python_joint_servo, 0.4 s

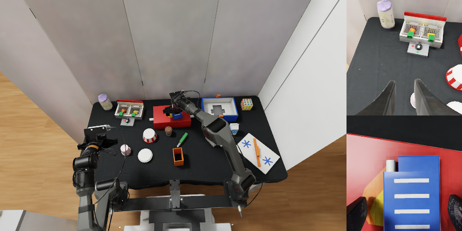R joints 36 134 -114 -12 56 28, 458 -13 95, 33 8 -94, 23 -97 0, 84. L joints 10 31 -34 -4 46 5, 199 333 284, 78 10 -62, 12 -99 -1, 19. Camera -199 -4 1042, 55 1 -83, -3 -100 -3
right.servo_j([0.633, 2.336, -1.982, -0.209, 0.973, 0.486])
right.gripper.move(0.084)
left.servo_j([0.176, 0.539, -0.601, -0.068, 0.799, 0.089])
left.gripper.move(0.019)

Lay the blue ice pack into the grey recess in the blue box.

right.servo_j([0.626, 2.335, -1.973, -0.204, 0.959, 0.474])
right.gripper.move(0.042)
left.gripper.move(0.020)
